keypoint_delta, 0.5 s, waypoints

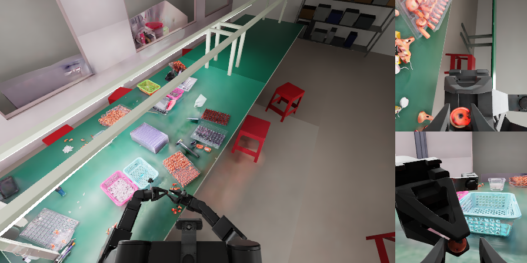R -166 1119 466, -91 -20 36, 36 4 93, 28. L -189 1116 468, 93 26 27, 29 -96 -7, 17. Camera 1215, 1 75 66, 100 -1 0

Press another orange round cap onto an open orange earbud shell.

R497501501499501499499501499 L500500500498504501500495501
